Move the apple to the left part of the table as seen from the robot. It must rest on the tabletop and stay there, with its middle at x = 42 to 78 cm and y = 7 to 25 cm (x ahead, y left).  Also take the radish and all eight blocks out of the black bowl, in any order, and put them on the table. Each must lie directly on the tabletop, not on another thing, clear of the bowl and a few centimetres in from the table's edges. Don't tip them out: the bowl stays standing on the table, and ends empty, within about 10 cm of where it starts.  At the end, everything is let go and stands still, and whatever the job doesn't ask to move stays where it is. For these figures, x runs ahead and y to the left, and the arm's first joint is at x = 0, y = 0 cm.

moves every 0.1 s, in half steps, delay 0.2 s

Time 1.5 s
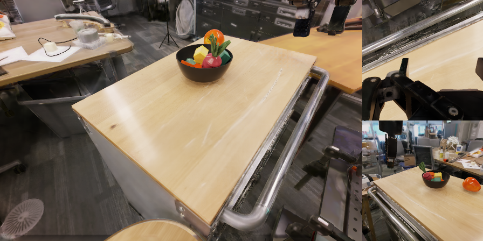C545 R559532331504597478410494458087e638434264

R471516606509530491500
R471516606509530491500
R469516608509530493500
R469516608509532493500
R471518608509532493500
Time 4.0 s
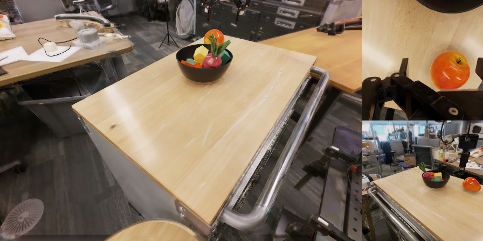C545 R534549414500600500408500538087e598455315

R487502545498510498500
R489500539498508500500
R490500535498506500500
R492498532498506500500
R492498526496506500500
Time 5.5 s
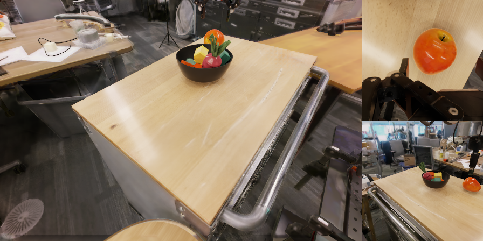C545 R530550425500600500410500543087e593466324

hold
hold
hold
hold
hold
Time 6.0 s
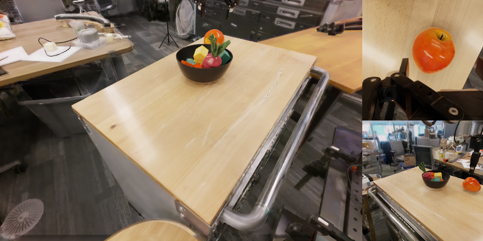C545 R530550426500600500410500544087e593467325

hold
R506518504500510500500
R509536511500522500500
R507562511500524500500
R503576510502520500500
R499568508504514500500
R500562506504508500500
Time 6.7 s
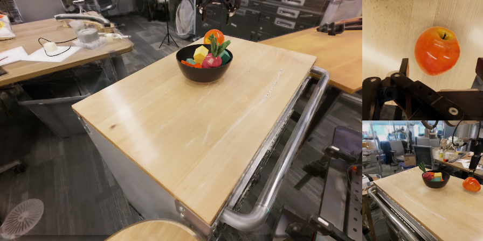C545 R531556427501600498415501553087e592469326

R498550502
R498542500
R498536500
R500530498
R500526498
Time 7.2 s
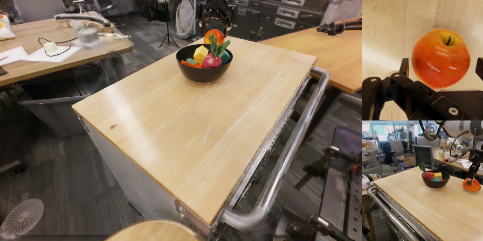C545 R531566428501600498417502556087e591473328

R500524498
R498518498
R498520498
R498520498
R498520498
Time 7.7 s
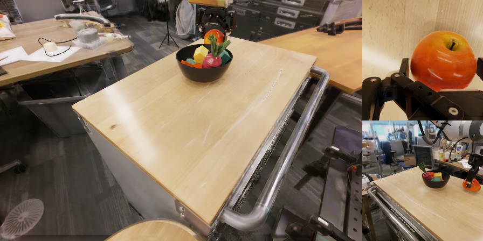C545 R531570428501600498417502556087e590474328

R498514498
R498510498
R498506498
R498504498
R498504498
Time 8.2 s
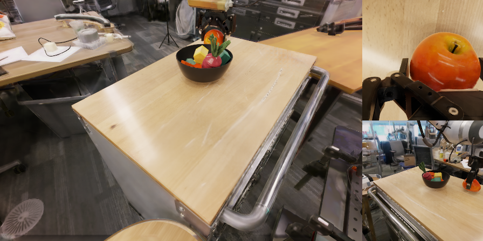C545 R531571428501600498417502556087e590475329

R500504496
R502500494
R502496494
R504494494
R502492494
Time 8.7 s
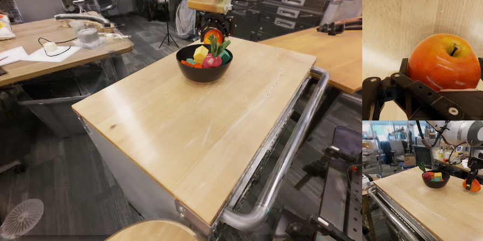C545 R531573428501600500417500556087e590474328

R502492496
R502494496
hold
hold
hold
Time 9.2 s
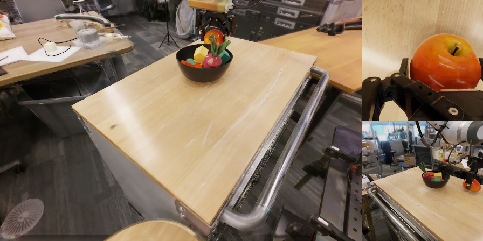C545 R531572427500600500417500556087e590473328

hold
hold
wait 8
R498502502500500502460
R498502502500500500460
R498502502500500500460
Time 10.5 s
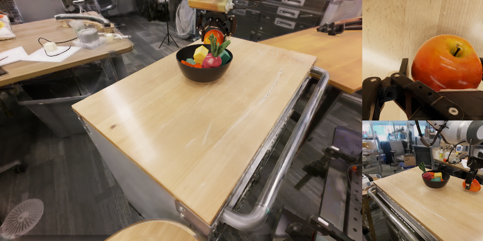C545 R531572427500600500417500556085e590473327

R500502502500500500460
R500504502500500500460
R500504502500500500460
R500504502500500500460
R500504502
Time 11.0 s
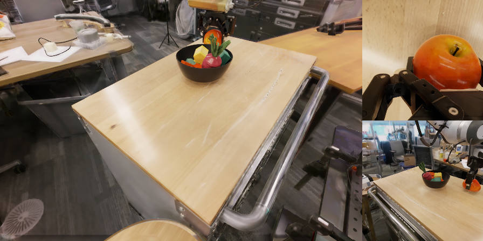C545 R531572427500600500417500556075e590473327

R500504502
R500504502
R500504502
R498488502
R496474502
R484450497
R470426492
R455416479
R442414466
R437422456
R433432451
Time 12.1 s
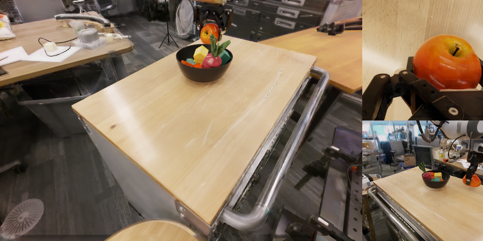C545 R525564427499600501417499555074e589473326

R435442448
R437448446
R438452444
R440456444
R440458440
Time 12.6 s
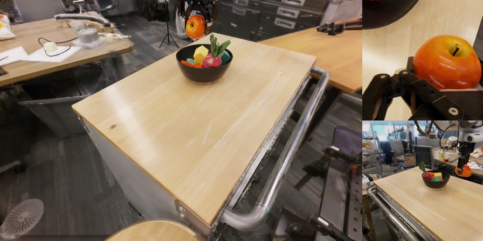C545 R512556419499600500416499555074e585472323

R442462440
R444464436
R446466436
R450470435
R452470433
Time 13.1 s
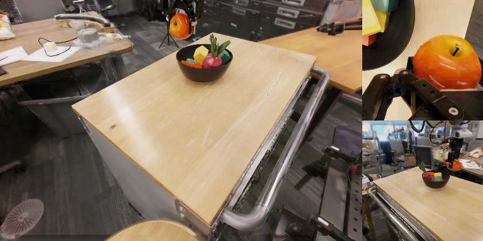C545 R499553407498600500417498555074e581472319

R457474429500504494490
R459474427500502494490
R465476423500502494490
R469478422502504494490
R475482418502504494490
